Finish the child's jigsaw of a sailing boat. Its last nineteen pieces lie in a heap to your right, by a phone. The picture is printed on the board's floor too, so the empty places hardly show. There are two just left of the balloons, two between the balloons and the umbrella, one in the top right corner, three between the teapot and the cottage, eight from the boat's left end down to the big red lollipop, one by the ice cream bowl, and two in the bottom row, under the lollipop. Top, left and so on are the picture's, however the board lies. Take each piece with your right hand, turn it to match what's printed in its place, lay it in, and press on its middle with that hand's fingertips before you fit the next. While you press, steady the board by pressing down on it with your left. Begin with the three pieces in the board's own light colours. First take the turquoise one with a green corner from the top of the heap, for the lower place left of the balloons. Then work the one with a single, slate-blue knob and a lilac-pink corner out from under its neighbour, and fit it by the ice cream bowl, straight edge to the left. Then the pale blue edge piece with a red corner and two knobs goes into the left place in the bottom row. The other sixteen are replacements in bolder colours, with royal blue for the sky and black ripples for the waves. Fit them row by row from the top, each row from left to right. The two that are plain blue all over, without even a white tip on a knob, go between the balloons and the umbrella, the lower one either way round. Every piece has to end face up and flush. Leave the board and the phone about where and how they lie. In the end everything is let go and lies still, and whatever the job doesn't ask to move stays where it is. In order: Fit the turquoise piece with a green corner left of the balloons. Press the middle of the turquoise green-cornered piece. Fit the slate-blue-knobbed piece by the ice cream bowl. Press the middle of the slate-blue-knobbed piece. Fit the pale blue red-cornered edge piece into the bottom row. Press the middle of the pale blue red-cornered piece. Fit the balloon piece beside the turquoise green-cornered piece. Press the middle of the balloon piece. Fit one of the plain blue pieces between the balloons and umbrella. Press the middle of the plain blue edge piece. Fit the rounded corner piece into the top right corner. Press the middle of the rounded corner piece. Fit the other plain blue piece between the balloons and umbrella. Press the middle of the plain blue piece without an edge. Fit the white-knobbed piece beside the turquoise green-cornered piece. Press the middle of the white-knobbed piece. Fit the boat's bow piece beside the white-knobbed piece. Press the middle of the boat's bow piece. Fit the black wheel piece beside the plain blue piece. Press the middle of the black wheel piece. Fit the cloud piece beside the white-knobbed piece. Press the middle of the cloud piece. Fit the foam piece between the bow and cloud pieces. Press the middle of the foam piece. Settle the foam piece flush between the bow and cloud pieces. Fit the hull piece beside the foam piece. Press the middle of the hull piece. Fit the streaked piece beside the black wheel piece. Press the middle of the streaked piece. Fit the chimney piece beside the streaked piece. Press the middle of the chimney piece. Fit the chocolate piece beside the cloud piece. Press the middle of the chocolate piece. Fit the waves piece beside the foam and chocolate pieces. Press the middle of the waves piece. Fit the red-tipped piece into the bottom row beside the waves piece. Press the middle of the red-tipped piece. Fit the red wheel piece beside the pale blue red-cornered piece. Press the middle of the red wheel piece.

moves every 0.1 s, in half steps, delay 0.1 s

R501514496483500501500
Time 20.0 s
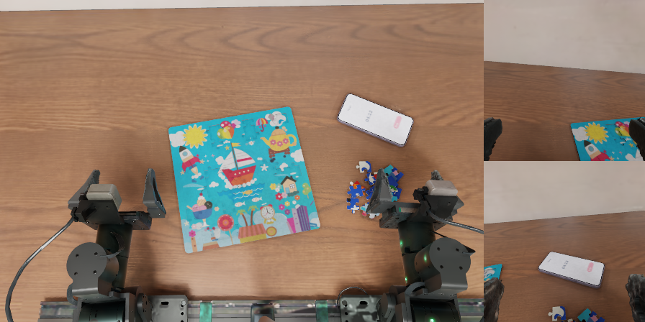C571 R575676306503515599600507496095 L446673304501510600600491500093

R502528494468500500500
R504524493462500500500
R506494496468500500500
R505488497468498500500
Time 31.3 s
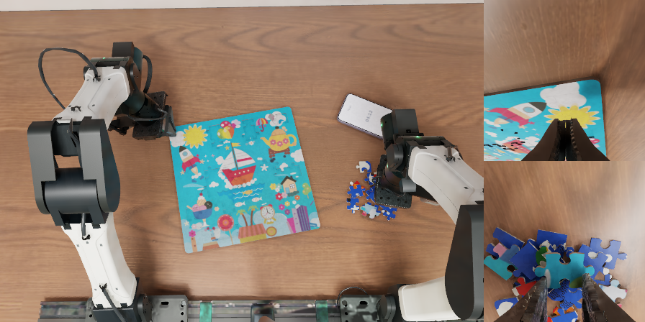C571 R578715305517599501480504402025 L458714341536593497507501600000

hold
hold
R492494504500482500500
R485490508498466499500
R471484511498452499500
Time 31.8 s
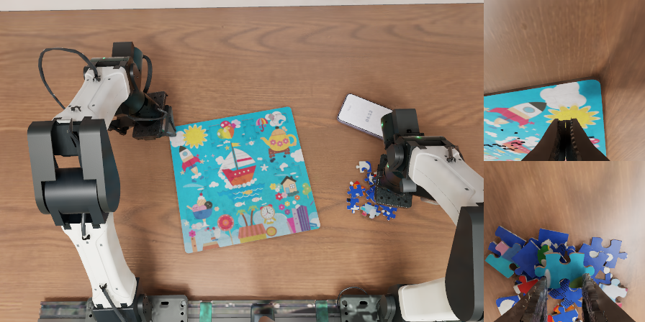C571 R578715306516599501483504402025 L458714341536593497507501600000

R458482518498444499500
R451478522498442499500
R449478527501442498500
R449480527501440498500
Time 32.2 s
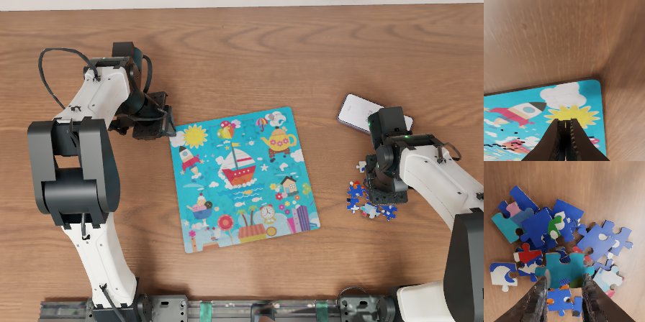C571 R572713307516599504509503400025 L458714341536593497507501600000

R448482525501440498500
R448484525498440499500
R448484525498442499500
R448488523499442497500
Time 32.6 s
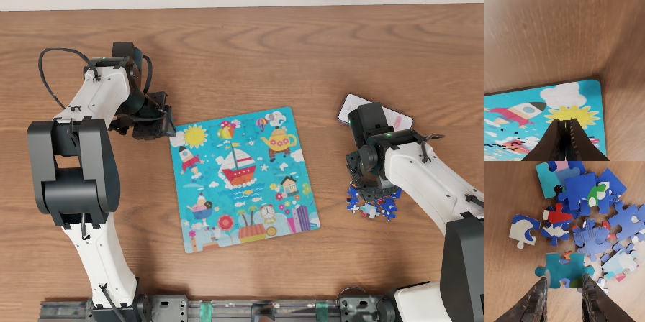C571 R564711311514599509538503407025 L458714341536593497507501600000

R447494520497440497500
R445498520495440496500
R446500522495440496500
R445502520495440496500
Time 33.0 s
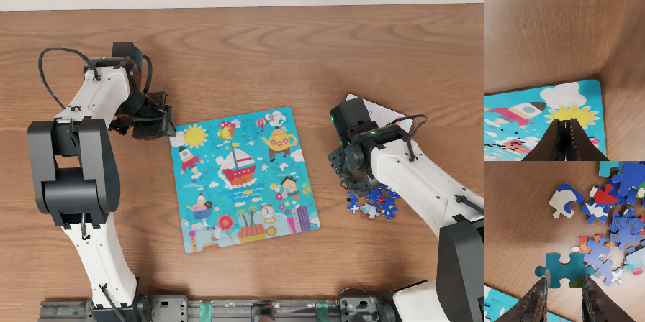C571 R556708314511598514563504422025 L458714341536593497507501600000

R446502518495440496500
R445502520495440496500
R445504520496440494500
R443506519496438494500
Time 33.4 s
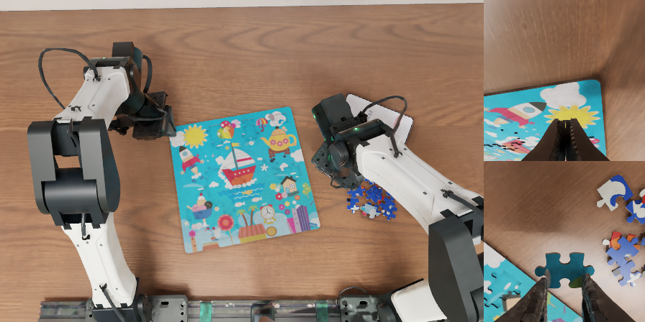C571 R548707317508598516582502443025 L458714341536593497507501600000

R444506517496438494500
R443506519496438494500
R442506521495440496500
R442506521497440497500
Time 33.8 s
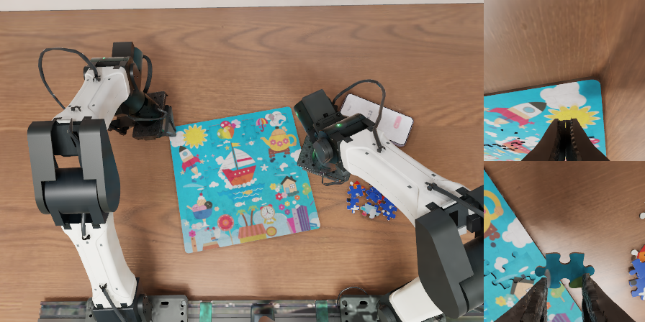C571 R540707320505598517595500470025 L458714341536593497507501600000

R442508517497438497500
R442508517497438495500
R439510518497438495500
R439510520497438495500
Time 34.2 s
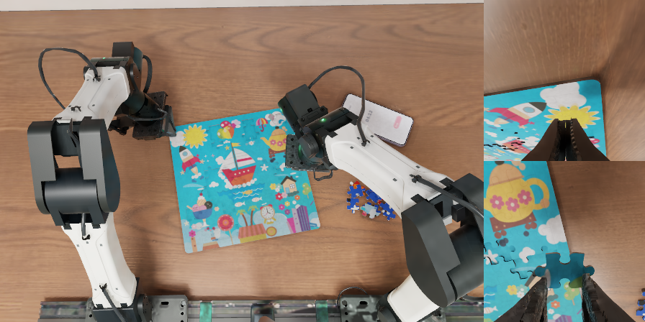C571 R532707323501598518600499498025 L458714341536593497507501600000

R439510518497438495500
R440512516497438497500
R441512514497438497500
R441514514497436497500
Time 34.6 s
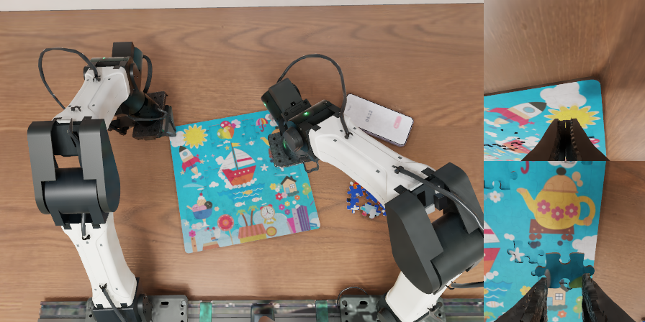C571 R524706326497598519596498527025 L458714341536593497507501600000

R439514513497436495500
R439516513497436495500
R439516513497436497500
R439518511497438497500
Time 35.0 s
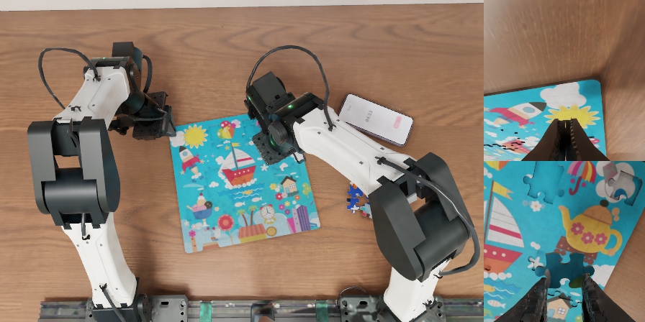C571 R516706330494598518584496554025 L458714341536593497507501600000

R439518511497438497500
R437520511499436497500
R437520511499436497500
R438520509497436497500
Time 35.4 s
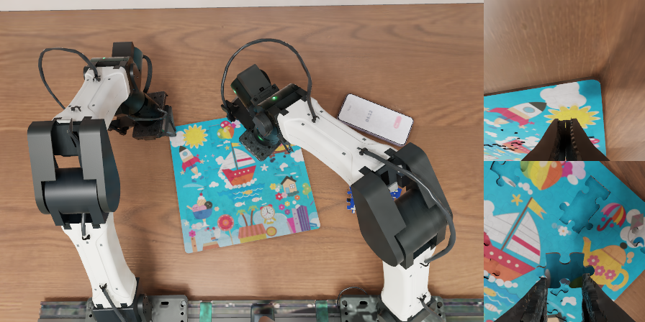C571 R507707333490598516565494576025 L458714341536593497507501600000

R438522509496436499500
R436524510498436499500
R438526509498436499500
R437528506498436499500
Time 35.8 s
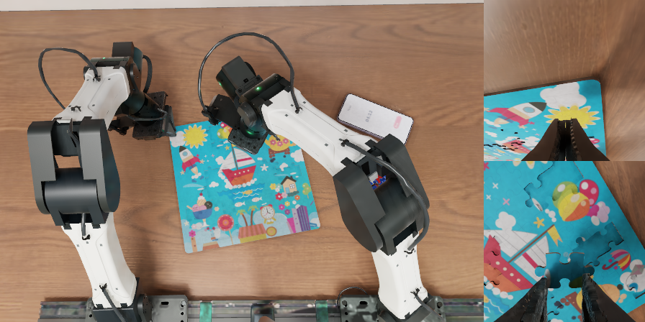C571 R499707336486598513540493591025 L458714341536593497507501600000

R439528505497438501500
R453526501497452501500
R458528499496456501500
R463528498496458501500
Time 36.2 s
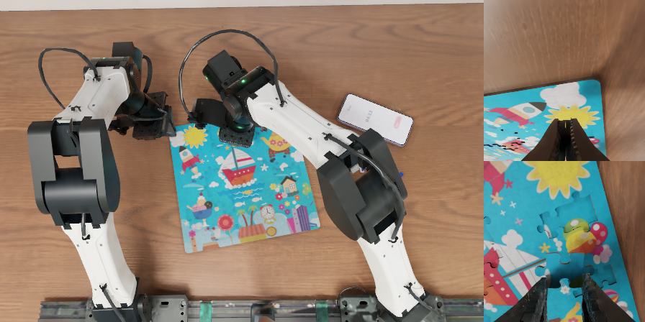C571 R492708339483598510515492599025 L458714341536593497507501600000

R462530500496460501500
R470528494496468501500
R473528493496462501500
R473528493496452501500
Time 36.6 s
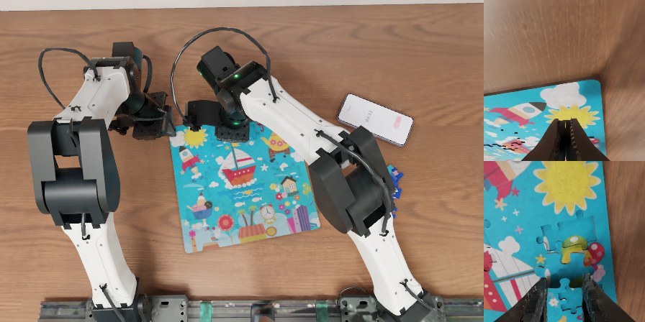C571 R489709340482598508499492600025 L458714341536593497507501600000

R475534494496460501500
R482540492496474501500
R487538489496486501500
R489536488494490500500
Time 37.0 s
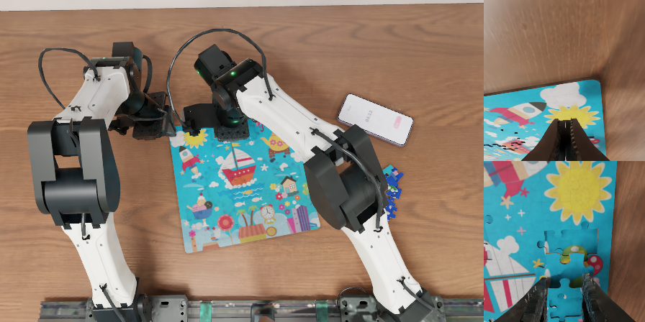C571 R487710341481598506484491598025 L458714341536593497507501600000

R490536486494492500500
R490536486492494499500
R492536485492496499500
R492536485492496499500
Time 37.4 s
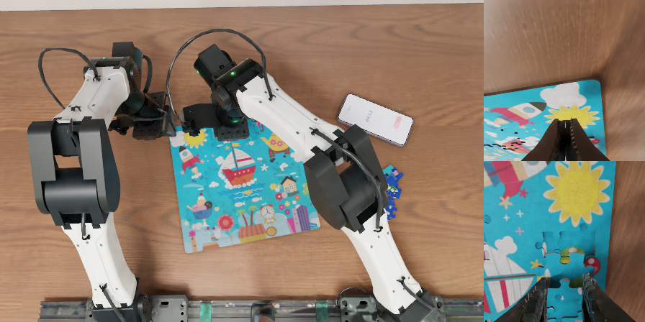C571 R486710341480598506482490598025 L458714341536593497507501600000

R492536485492496499500
R492538485492496499500
R495534484492496499500
R498526487492498497500
R501512492
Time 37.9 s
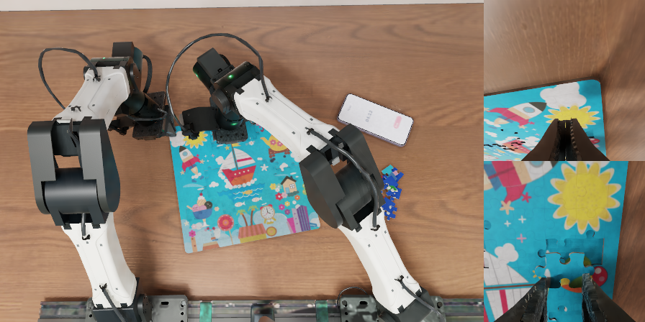C571 R485714340480598503481493598025 L458714341536593497507501600000

R501504496
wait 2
R500496500
R499496502
R499496502
R499496504
R497496503
R497496503
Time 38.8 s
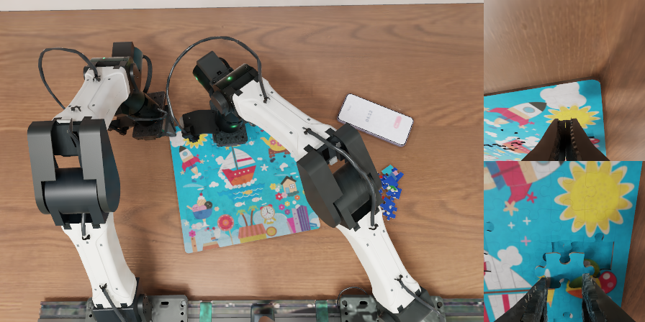C571 R486715339481598502481495598025 L458714341536593497507501600000

R497496503
R496496507 L499516504
R495496509 L496528505
R495500509 L494536504
R498502506 L495528503
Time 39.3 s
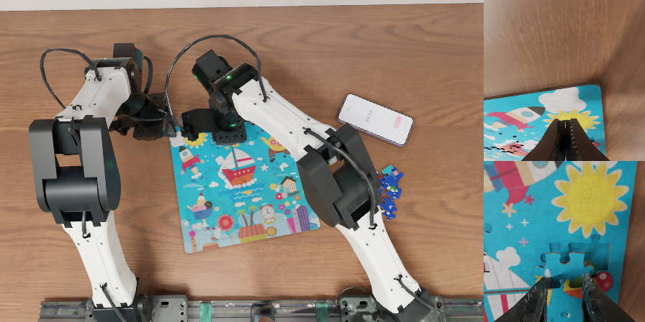C571 R485715339480598502481494598025 L458716341536593496507501600000

R501506504 L496524499
R501508503 L498522499
R501510504 L499524497
R501510503 L497528491
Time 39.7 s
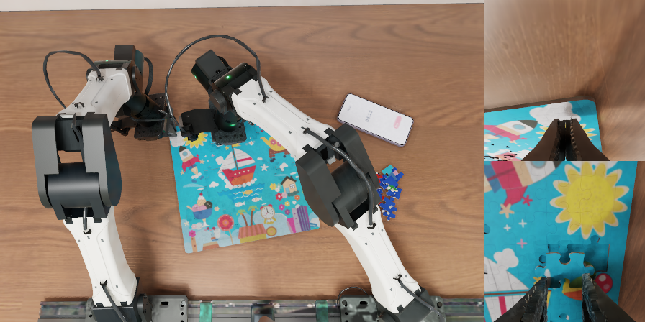C571 R485715340481598502481494598025 L458719343536593497507501600000

R502512501 L496528486496502501500
R501512503 L496530482493502502500
R501510503 L496528480493502502500
R501510503 L498524480
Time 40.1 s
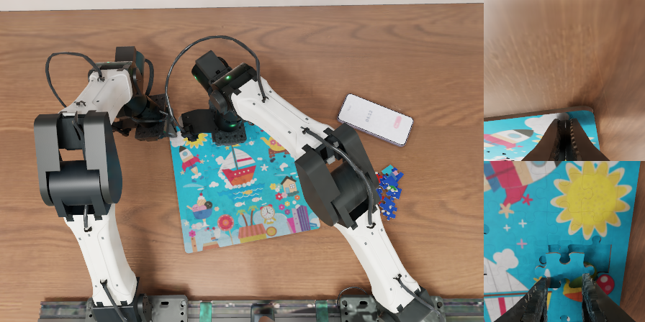C571 R485716339481598501481495598025 L457720343536593497506501600000

R501508503 L497524482
R501508503 L498524480
R501508503 L497522482
R502508501 L498524480
R504508499 L498522480495502503500
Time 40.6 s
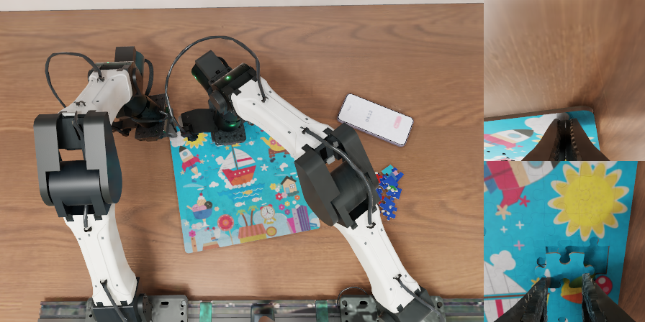C571 R485716340480598502481494598025 L457720343536593497506501600000

R505506497 L498522480495502503500
R505506497 L498522480495502503500
R505506497 L498522480495502503500
R505504497 L498524480494502504500
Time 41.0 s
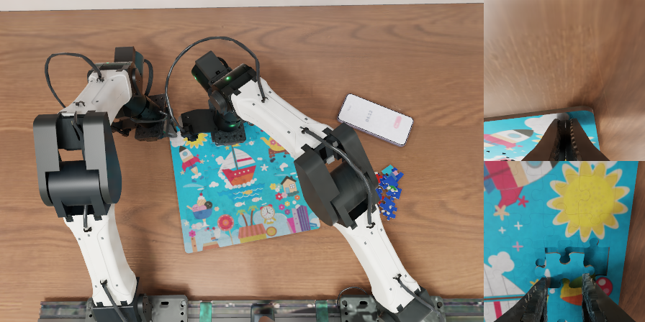C571 R485717340480598502481494598025 L457720343537593498506500600000

R503502499 L498522480494502504500
R503502499 L496522480492502504500
L498522480494502504500
L497522482494502504500
R500504500 L497522482494502504500
R500508500 L498522480494502504500
R500510500 L498522480494502504500
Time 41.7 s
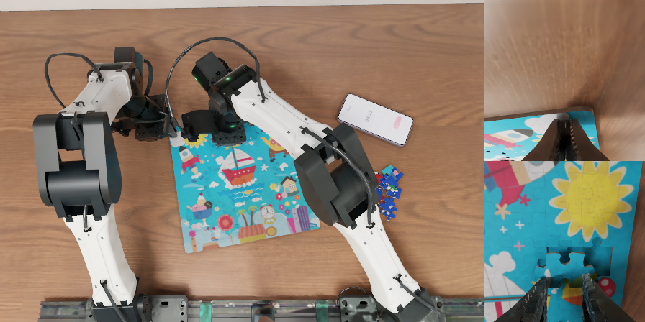C571 R485717340481598502481494598025 L457720343537593498506500600000

R500512500 L498522480492502504500
R500512500 L498522480492502504500
R500510500 L497522482494502504500
R500508500 L497522482494502504500
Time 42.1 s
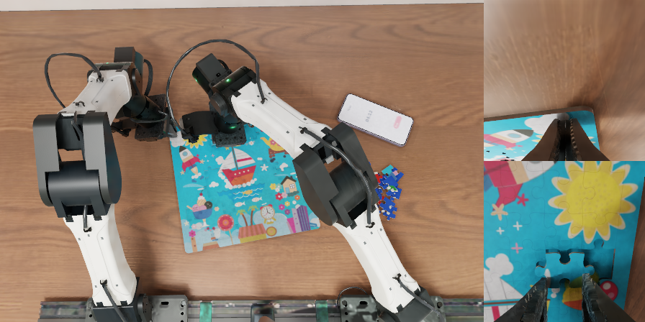C571 R485719340481598502481494598025 L457720343537593498506500600000

R500504500 L498522480494502504500
L497522482494502504500
L498522480494502504500
L498522480494502504500
L498522480492502504500
L496524480492502504500
L497522482494502504500
L497522482494502504500
L497522482494502504500
L498522480494502504500
L498522480492502504500
L498522480492502504500
R500500500500500500514 L497522482494502504500
R499498502500500500508 L497522482494502504500
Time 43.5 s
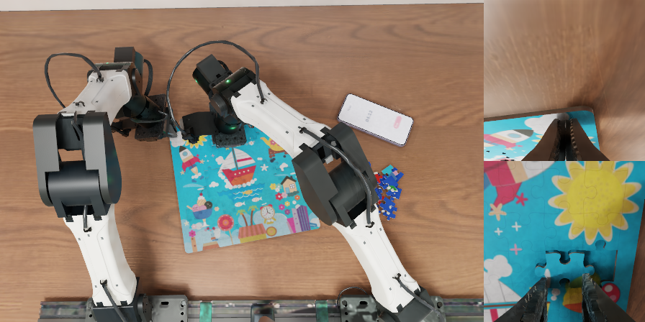C571 R485719340481598502481495598028 L457720343537593498506500600000

R497494501 L498522480494502504500
R496488501504500501500 L497522482494502504500
R490486499 L498522480492502504500
R484486497 L498522480494502504500
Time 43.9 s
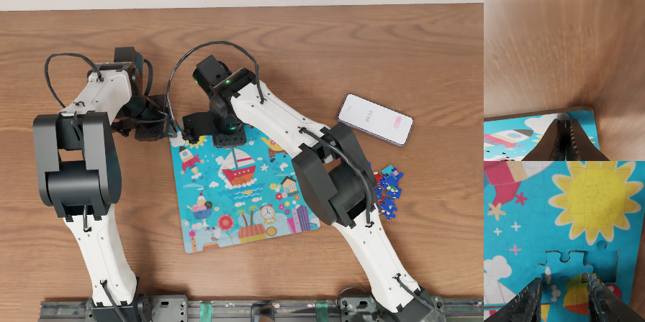C571 R485720340481598502481495598034 L457720343537593498506500600000

R478484495 L497522482494502504500
R477482494 L497522482494502504500
R475482498 L498522480494502504500
R480482502 L498522480492502504500
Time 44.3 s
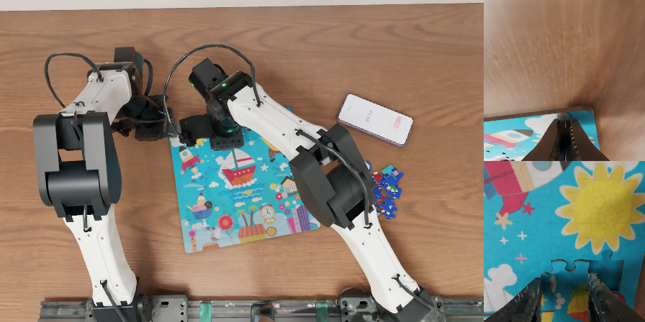C571 R483720338482598502479494598034 L457720343537593498506500600000

R483480507 L497522482494502504500
R487480508 L497522482494502504500
R487480508 L497522482494502504500
R487480506 L497522482494502504500
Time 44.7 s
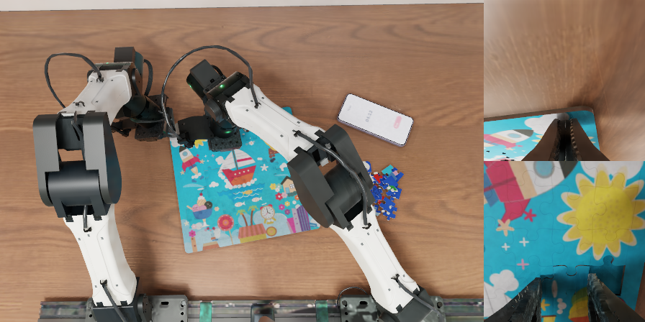C571 R483720338482598502480494598034 L457720343537593498506500600000

R487480506 L498522480494502504500
R489482507 L497522482494502504500
R492486504 L497522482494502504500
R497494501 L498522480494502504500
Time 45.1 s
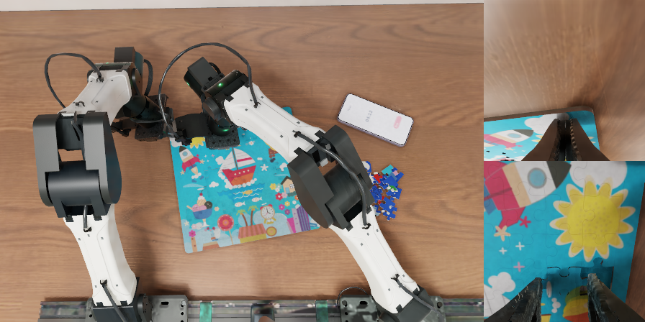C571 R481718339480598503480493598034 L457720343537593498506500600000

L498522480492502504500
L498522480492502504500
L497522482494502504500
L497522482494502504500
L498522480494502504500
L496522480494502504500
L497522482494502504500
R499500502500500500466 L497522482494502504500
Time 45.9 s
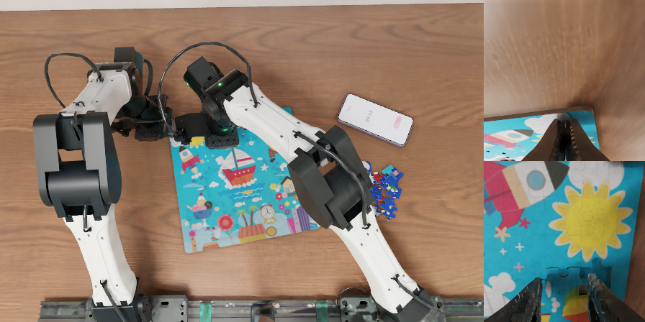C571 R481718339480598504481493598034 L457720343537593498506500600000

R499502502500500500466 L498522480494502504500
R500506500500500500490 L498524480492502504500
R503512499 L498522480492502504500
R506516496497500497500 L497522482494502504500
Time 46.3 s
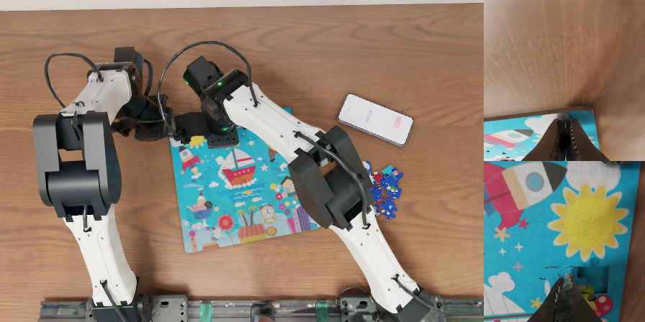C571 R481718339480598504481492598000 L457720343537593498506500600000

R506518494 L497522482494502504500
R507524492495500496500 L497522482494502504500
R509528492493500496500 L497522482494502504500
R509534491494500494500 L498524480492502504500
R507534492493500496500 L498522480492502504500
R506526494 L497522482494502504500
R506524494 L497522482494502504500
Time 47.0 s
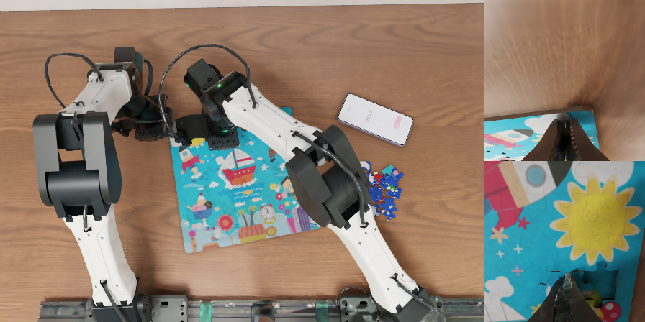C571 R481720339481598502481494598000 L457720343537593498506500600000

R507528492495500496500 L497522482494502504500
R509528491493500496500 L498522480492502504500
R509528491493500496500 L497522482494502504500
R507528492495500496500 L497522482494502504500
R506528494495500496500 L497522482494502504500
R509528491495500496500 L497522482494502504500
R507526492495500496500 L496522480492502504500
R509526491495500496500 L498524480492502504500
R508526490495500496500 L497522482494502504500
R509526491495500496500 L497522482494502504500
R509526491495500496500 L497522482494502504500
R509526491495500496500 L498522480492502504500
R509526491495500496500 L497522482492502504500
R509526491495500496500 L497522482494502504500
R503508497498500499500 L497522482494502504500
R497490501502500501500 L497522482492502504500
R496474505505500504500 L497522482492502504500
R493460508506500506500 L497522482494502504500
R491450509508500507500 L497522482494502504500
R490440511509500509500 L497522482492502504500
R501436509510516508540 L497522482492502504500
R515432507510532508540 L497522482492502504500
R537428502508546507526 L497522482494502504500
R555422499508554507505 L497522482494502504500
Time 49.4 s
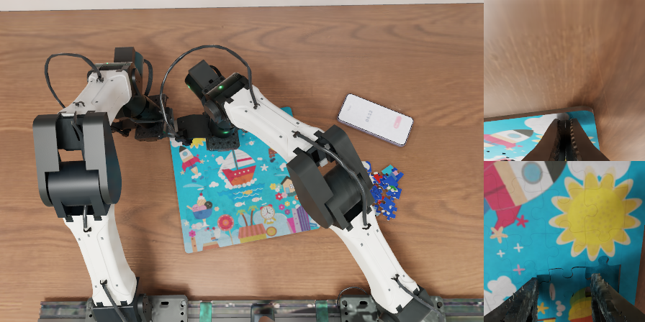C571 R483720338482598504488494599040 L457720343537593498506500600000

R565418502511558506500 L497522482492502504500
R568412510512560508500 L497522482492502504500
R573412516514562509500 L497522482492502504500
R575416516514562509500 L497522482492502504500
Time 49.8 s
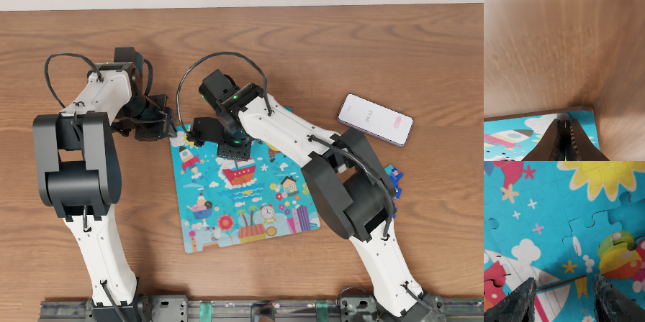C571 R493718333486599506514496599043 L457720343537593498506500600000

R574422512514562509500 L497522482492502504500
R573428509515560507500 L497522482492502504500
R575430510515560507500 L497522482492502504500
R575432510515562507500 L497522482492502504500
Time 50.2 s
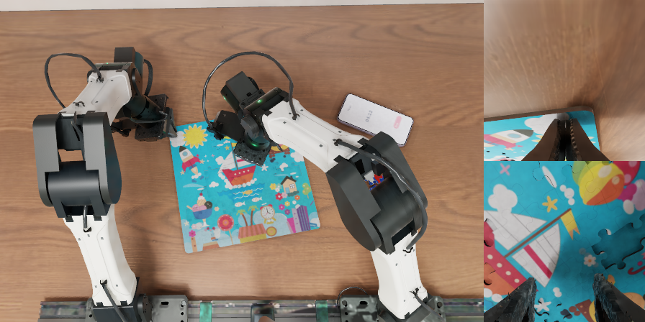C571 R504716331490599510541495591043 L457720343537593498506500600000

R577434511514562509500 L497522482494502504500
R577436511515562507500 L497522482492502504500
R575438510516560508500 L497522482492502504500
R575440510516560508500 L497522482492502504500
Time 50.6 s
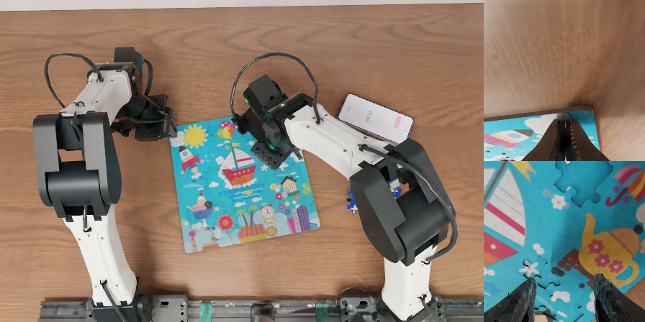C571 R516714329495599512565494576043 L457720343537593498506500600000

R575444508516560508500 L497522482494502504500
R577446509516562508500 L497522482492502504500
R577448509517560506500 L497522482492502504500
R578450507517560506500 L497522482492502504500
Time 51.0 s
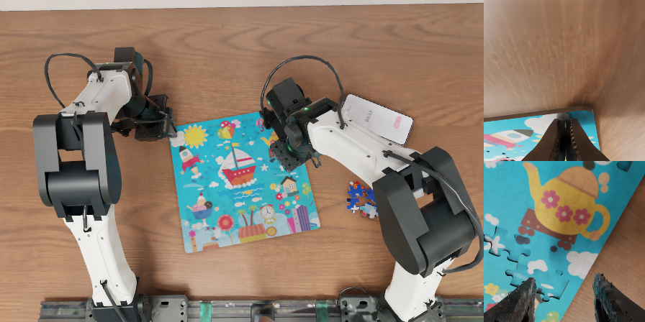C571 R528713327499599513584493554043 L457720343537593498506500600000

R578452507517560506500 L497522482492502504500
R578454507517560506500 L497522482492502504500
R578456507517560506500 L497522482492502504500
R578458505518560504500 L497522482494502504500
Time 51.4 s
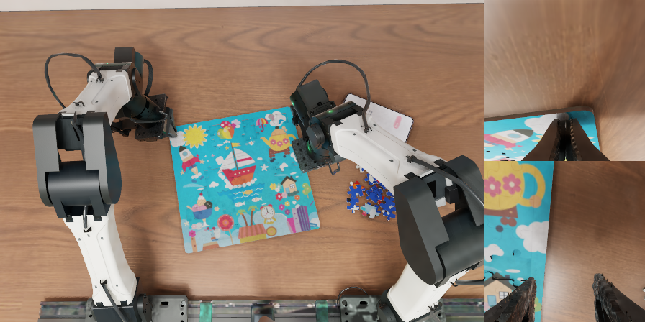C571 R540713325504599512596493528043 L457720343537593498506500600000

R578458505518560504500 L497522482492502504500
R578460505518558504500 L497522482492502504500
R580462506518558502500 L497522482492502504500
R581466504518558502500 L497522482492502504500
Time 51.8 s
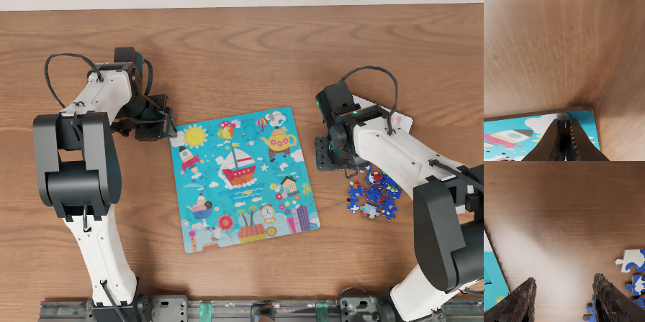C571 R552713323508599511600492499043 L457720343537593498506500600000

R579468503518558502500 L497522482492502504500
R580470501517558499500 L497522482492502504500
R580472501517558499500 L497522482494502504500
R580474501517558499500 L497522482492502504500
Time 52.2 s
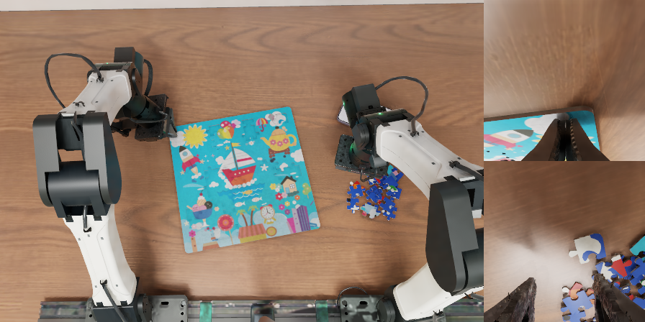C571 R563714321511599508595492471043 L457720343537593498506500600000

R580478501520558498500 L497522482492502504500
R575478504520554498500 L497522482492502504500
R558474504518540497500 L497522482492502504500
R549476506516536497500 L497522482492502504500
